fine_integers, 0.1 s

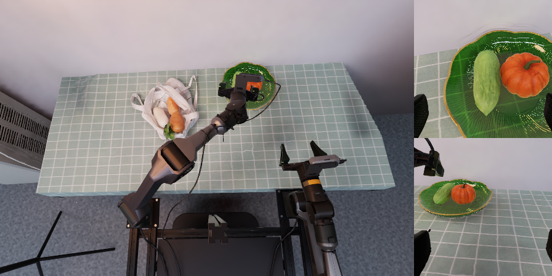R 182 -287 179, 97 4 -24, 5 -100 3, 98. L 452 -109 145, 77 -15 -62, -21 -98 -2, 98. Camera -11 36 941, 30 -1 -95, -6 -100 -1
18173,-28726,17947,-24699,-916,-19278,9840,45184,-10867,14457,27489,-3040,13314,9810

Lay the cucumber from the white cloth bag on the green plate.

18175,-28727,17952,-24699,-919,-19281,9840,44883,-10842,14436,27494,-3096,13303,9840
